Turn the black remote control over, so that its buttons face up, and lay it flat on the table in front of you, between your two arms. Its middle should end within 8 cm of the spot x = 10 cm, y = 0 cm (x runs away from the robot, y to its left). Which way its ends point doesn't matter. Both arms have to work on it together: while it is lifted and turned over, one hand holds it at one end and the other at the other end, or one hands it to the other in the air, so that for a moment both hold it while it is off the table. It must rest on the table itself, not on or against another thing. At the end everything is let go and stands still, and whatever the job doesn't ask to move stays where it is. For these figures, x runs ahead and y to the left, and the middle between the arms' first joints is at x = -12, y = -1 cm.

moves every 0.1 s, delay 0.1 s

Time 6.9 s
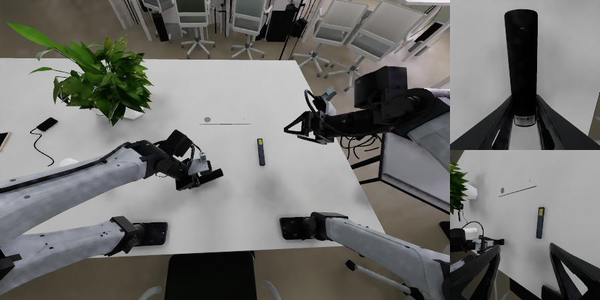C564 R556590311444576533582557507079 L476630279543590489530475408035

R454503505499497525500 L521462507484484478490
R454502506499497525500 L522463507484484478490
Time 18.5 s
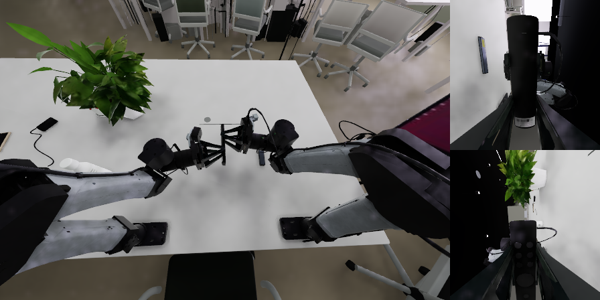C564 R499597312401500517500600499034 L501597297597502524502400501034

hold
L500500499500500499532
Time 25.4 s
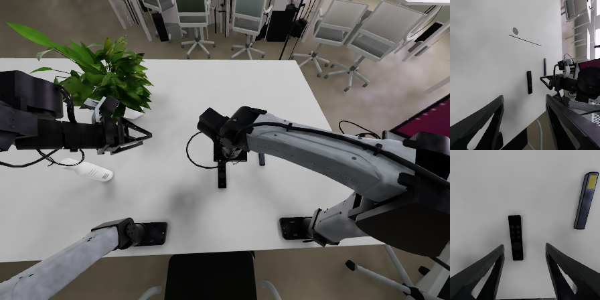C564 R507615301498598519600502501066 L443583300561570538576435497065

R506491499
R503491500
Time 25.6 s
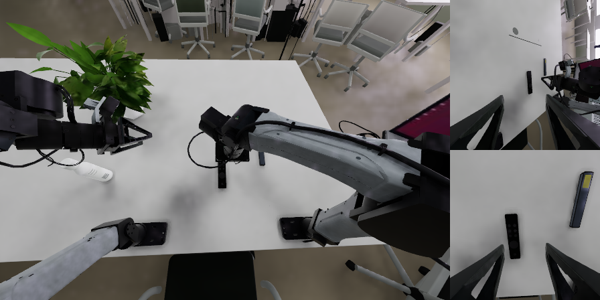C564 R508615300500598518600500501066 L443583300561570538576435497065

R502491501
R502491501
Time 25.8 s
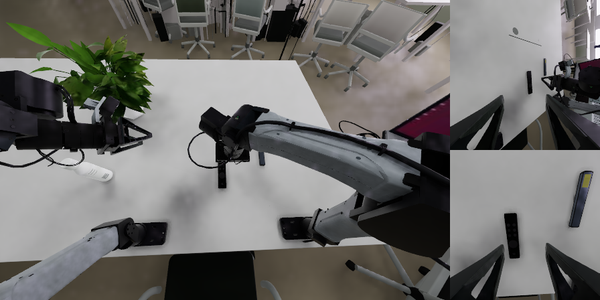C564 R508615300500598518600500502066 L443583300561570538576435497065

R501491502
R500491502
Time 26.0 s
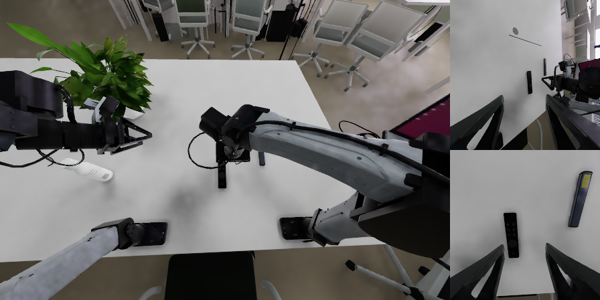C564 R508615300500598518600500502066 L443583300561570538576435497065

R500494502
R500497502
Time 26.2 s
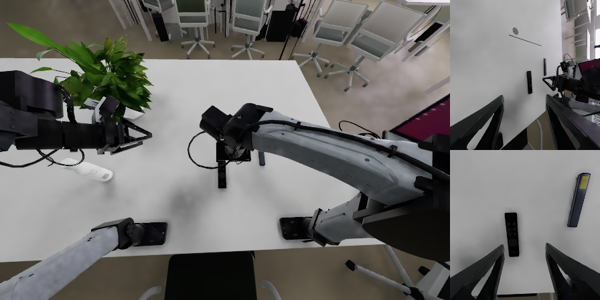C564 R509613299499598518600501503066 L443583300561570538576435497065

R499499502
R499499502
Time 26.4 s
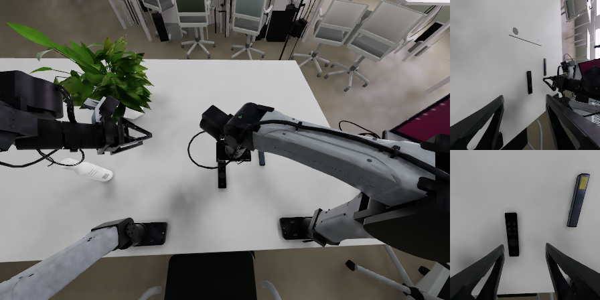C564 R509613300499598519600501503066 L443583300561570538576435497065

hold
hold
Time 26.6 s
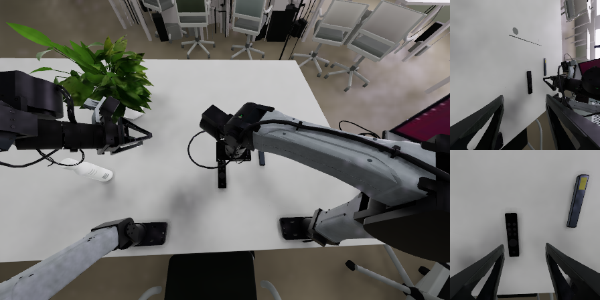C564 R509613300499598519600501503066 L443583300561570538576435497065

hold
hold
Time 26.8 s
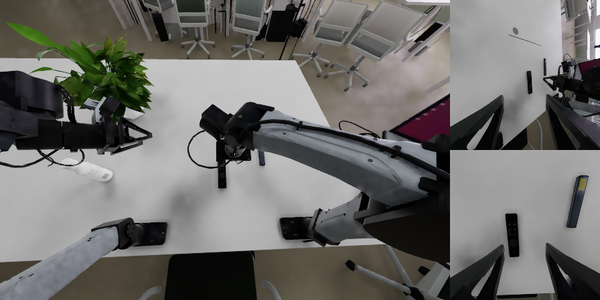C564 R508613300499598520600501503066 L443583300561570538576435497065

hold
hold
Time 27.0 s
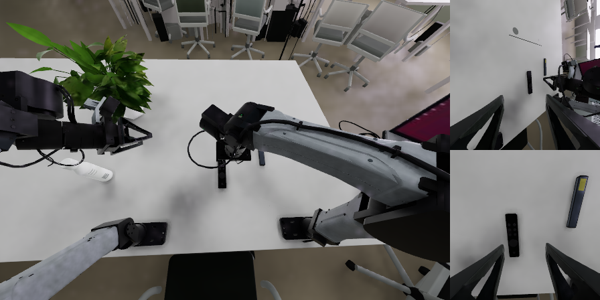C564 R509613300499598520600501503066 L443583300561570538576435497065

hold
hold
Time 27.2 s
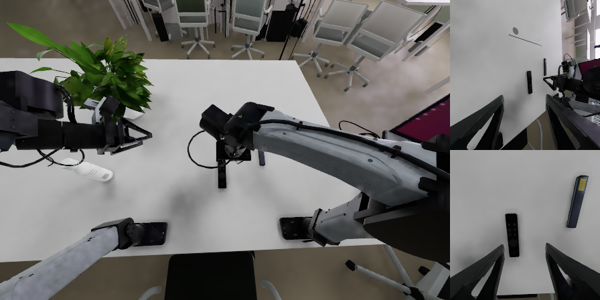C564 R509613300499598520600501503066 L443583300561570538576435497065

hold
hold
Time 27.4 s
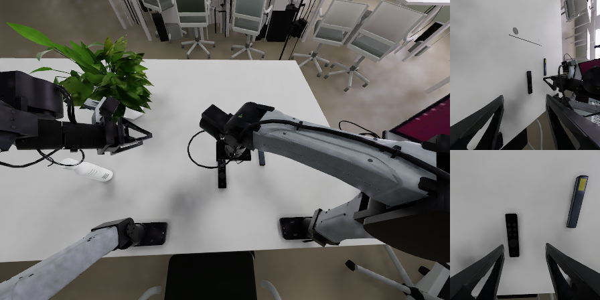C564 R509613300499598520600501503066 L443583300561570538576435497065

hold
hold
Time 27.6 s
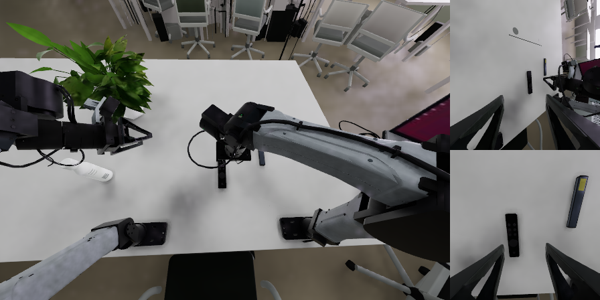C564 R509613300499598520600501503066 L443583300561570538576435497065

hold
hold
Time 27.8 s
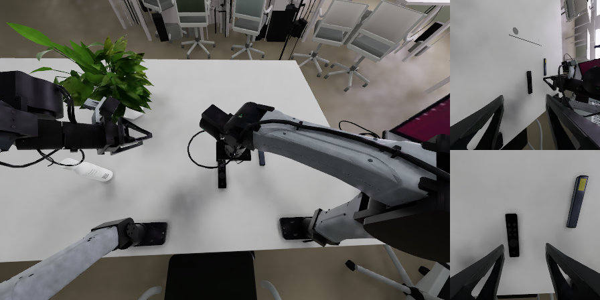C564 R509613300499598520600501503066 L443583300561570538576435497065

done
